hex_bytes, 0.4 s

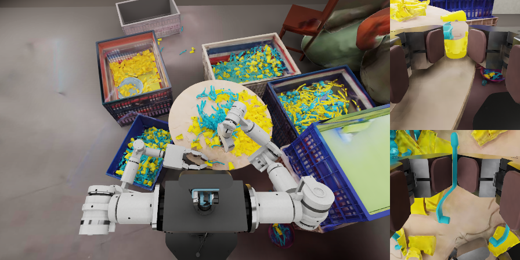R 176 1295 553, 5 98 19, 31 16 -94, 13. L 63 1335 442, 98 17 -13, -14 0 -99, 28. Camera 1354, -1 89 46, 100 1 0

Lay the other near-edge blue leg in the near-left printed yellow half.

5FBB4A7A36DD6F0A3EDFF800800800800800800BA5
